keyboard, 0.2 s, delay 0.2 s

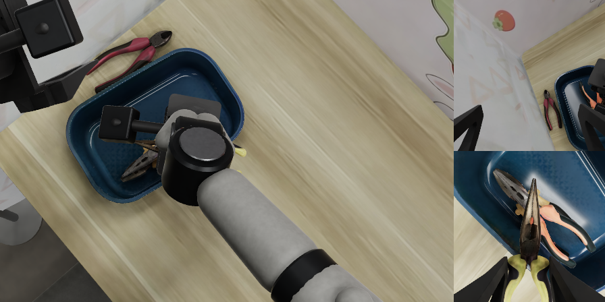R -60 915 202, -16 99 4, 15 -1 99, 38. L -158 646 274, 59 61 54, 33 43 -84, 89. Camera 1017, 0 98 21, 100 0 0

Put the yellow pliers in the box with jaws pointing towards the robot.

R> a20 f6 w28 q14 x38
